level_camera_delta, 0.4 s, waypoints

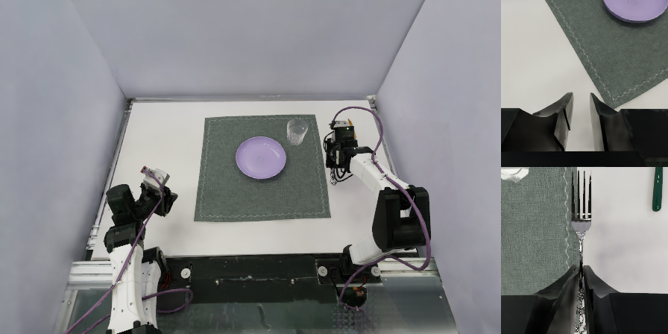R 300 865 538, 4 80 60, 100 -3 -3, 5. L -256 816 378, 43 43 80, 88 -1 -47, 25. Camera 957, 0 86 51, 100 0 0

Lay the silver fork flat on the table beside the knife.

R579517648511493504495 L500500500
